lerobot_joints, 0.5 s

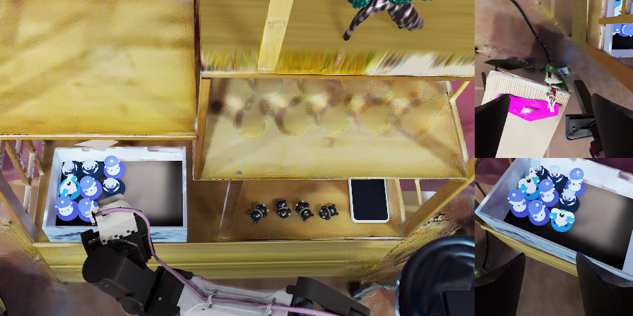R joints 70 89 50 5 42 23, 236 109 141, 84 35 -42, 39 -92 1, 54. L joints 35 99 124 -93 17 33, 280 391 308, 45 -4 -89, -3 -100 3, 87. Camera -110 -6 1166, 43 -10 -90, -3 -100 9
{"right_j1.pos": 69.6, "right_j2.pos": 89.0, "right_j3.pos": 50.4, "right_j4.pos": 4.5, "right_j5.pos": 41.6, "right_j6.pos": 23.5, "right_grip.pos": 62, "left_j1.pos": 35.4, "left_j2.pos": 99.2, "left_j3.pos": 124.0, "left_j4.pos": -93.4, "left_j5.pos": 17.0, "left_j6.pos": 33.3, "left_grip.pos": 100}

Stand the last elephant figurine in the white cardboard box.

{"right_j1.pos": 69.6, "right_j2.pos": 88.9, "right_j3.pos": 50.1, "right_j4.pos": 4.6, "right_j5.pos": 42.1, "right_j6.pos": 23.4, "right_grip.pos": 62, "left_j1.pos": 35.4, "left_j2.pos": 99.2, "left_j3.pos": 124.0, "left_j4.pos": -93.4, "left_j5.pos": 17.0, "left_j6.pos": 33.3, "left_grip.pos": 100}
